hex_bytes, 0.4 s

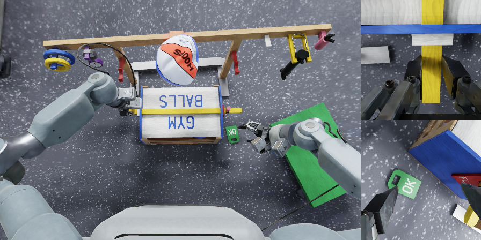R 266 1033 187, -51 85 17, -57 -48 66, 77. L -217 1044 292, 16 99 0, 2 0 -100, 22. Camera 1213, -1 97 24, 100 1 0

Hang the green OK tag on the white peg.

7EC76F8A48C669B4C53BC800800800800800800EAA
